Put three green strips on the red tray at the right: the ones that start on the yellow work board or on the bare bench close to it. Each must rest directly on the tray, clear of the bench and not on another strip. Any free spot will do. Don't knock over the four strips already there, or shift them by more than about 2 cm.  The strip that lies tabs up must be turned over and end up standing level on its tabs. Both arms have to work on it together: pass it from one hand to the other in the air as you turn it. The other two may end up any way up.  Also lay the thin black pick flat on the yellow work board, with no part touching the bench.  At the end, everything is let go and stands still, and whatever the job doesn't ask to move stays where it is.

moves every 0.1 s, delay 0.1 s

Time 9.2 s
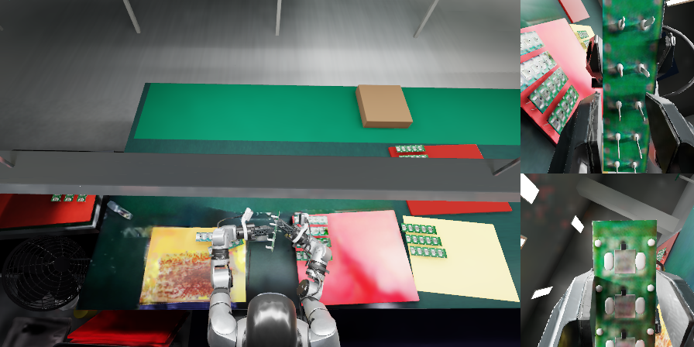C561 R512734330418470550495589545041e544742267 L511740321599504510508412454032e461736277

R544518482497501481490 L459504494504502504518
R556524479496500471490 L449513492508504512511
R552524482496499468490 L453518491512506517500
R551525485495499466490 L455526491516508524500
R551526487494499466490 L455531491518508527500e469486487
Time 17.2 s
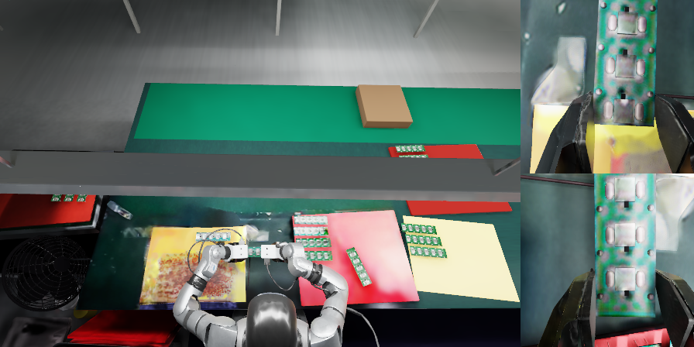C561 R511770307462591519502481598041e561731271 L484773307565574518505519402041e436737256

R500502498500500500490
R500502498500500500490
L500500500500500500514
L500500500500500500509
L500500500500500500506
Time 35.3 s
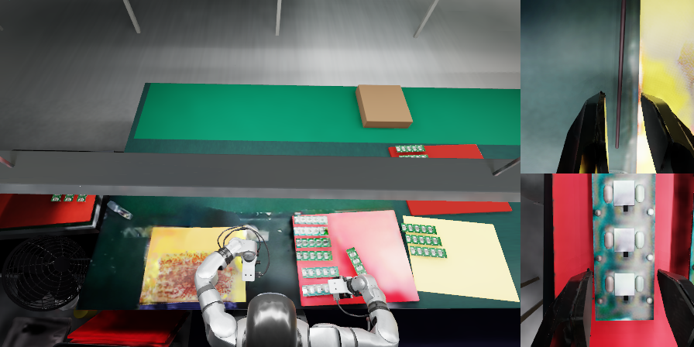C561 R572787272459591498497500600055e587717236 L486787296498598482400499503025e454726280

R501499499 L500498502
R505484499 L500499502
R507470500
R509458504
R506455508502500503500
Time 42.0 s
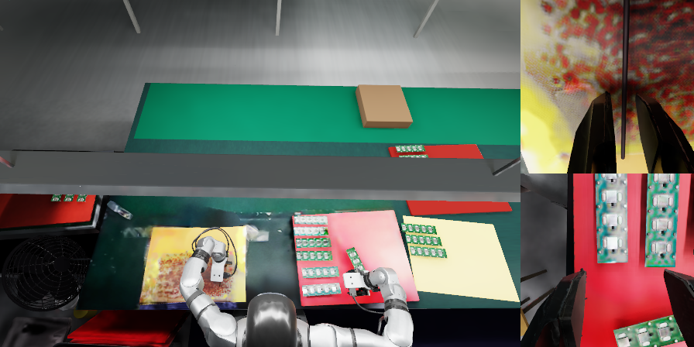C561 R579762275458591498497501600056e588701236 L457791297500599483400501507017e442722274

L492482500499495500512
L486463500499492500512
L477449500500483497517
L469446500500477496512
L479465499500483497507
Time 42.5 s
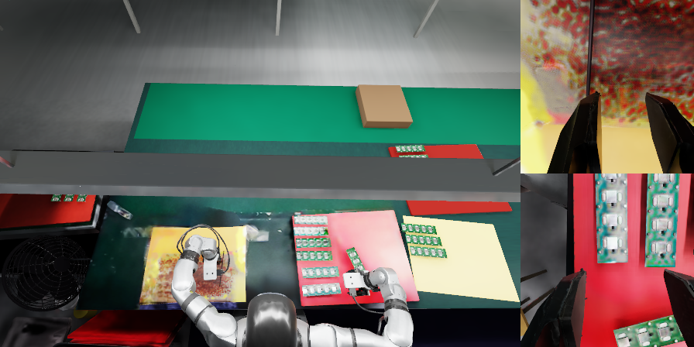C561 R579762275458591498497501600056e588701236 L445776297500599484401497487037e437717271

L496485500499493496500
L505498500
L505498501
L505498502
L504498502
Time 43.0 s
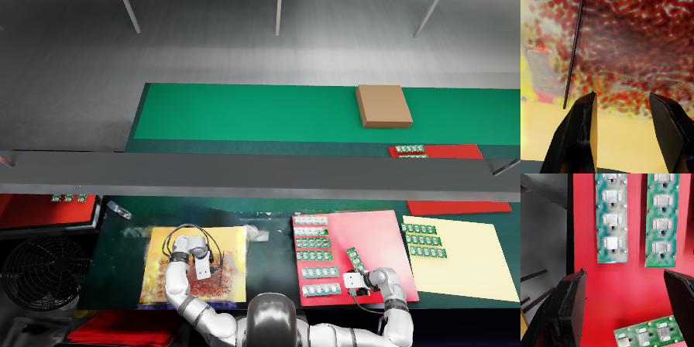C561 R579762275458591498497501600056e588701236 L444773296503598482402499480038e435713269

L503498502
L503499501
hold
hold
hold
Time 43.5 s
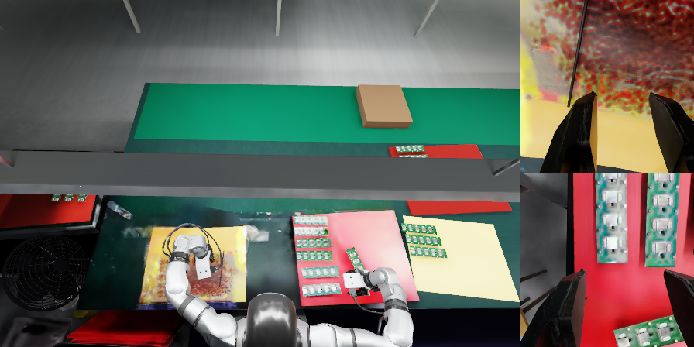C561 R579762275458591498497501600056e588701236 L444772297504598483402500480038e435713270

hold
hold
hold
hold
hold
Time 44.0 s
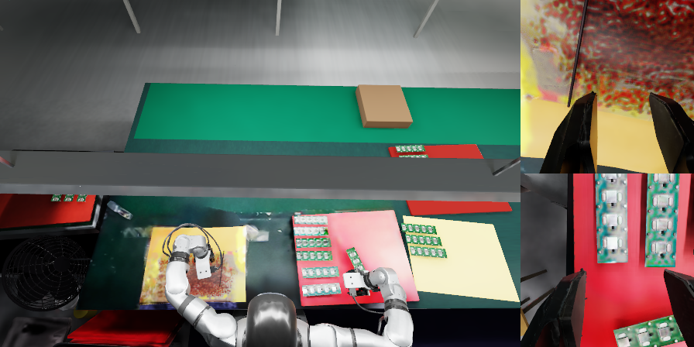C561 R579762275458591498497501600056e588701236 L444772297504598483402500480038e435713270

hold
hold
hold
hold
hold
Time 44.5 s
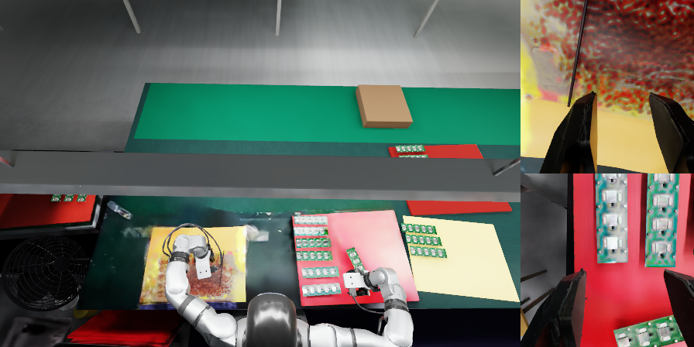C561 R579762275458591498497501600056e588701236 L444772297504598483402500480038e435713270

done
